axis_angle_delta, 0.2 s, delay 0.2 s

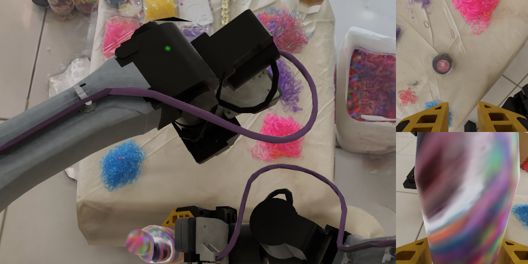R 90 57 288, -2 95 -32, 100 5 8, 47. L 234 11 372, 10 -15 -98, -83 -55 0, 21. Camera 1 3 1080, 31 3 -95, 6 -100 -1

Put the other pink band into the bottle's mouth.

right position: 0.0 0.0 0.0; rotation: -0.64 0.57 0.52 0.1; gripper: 0.4
left position: 5.8 -4.5 -8.2; rotation: 0.41 0.38 0.83 7.9; gripper: 2.6
